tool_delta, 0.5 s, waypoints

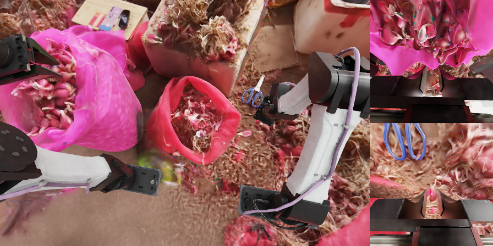R 296 794 239, 17 94 31, 86 2 -51, 29. L -371 350 252, -3 98 18, -22 -19 96, 31. Camera 871, -8 96 27, 100 8 0

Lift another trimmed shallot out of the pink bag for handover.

R492504520497500500471 L523507502498507500501
